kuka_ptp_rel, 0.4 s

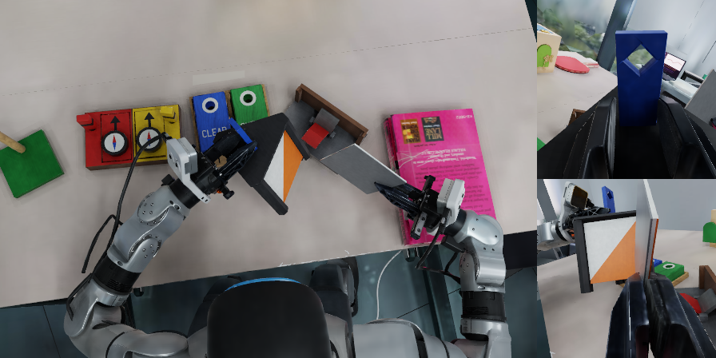R joints 13 -51 -18 -6 64 4 66, 231 -190 156, 55 83 11, 83 -52 -18, 3. L joints -28 45 -23 -22 -77 13 -8, 312 12 195, 57 -81 14, -78 -48 40, 26. Camera 81 0 921, 22 -2 -97, -10 -100 0

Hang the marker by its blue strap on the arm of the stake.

R: PTP_REL {A1 0.00, A2 0.07, A3 0.09, A4 0.02, A5 0.00, A6 0.00, A7 0.01}
R: GRIP(0.0)
L: PTP_REL {A1 -2.58, A2 -4.32, A3 1.66, A4 14.82, A5 -8.91, A6 0.14, A7 -17.47}
L: GRIP(11.9)
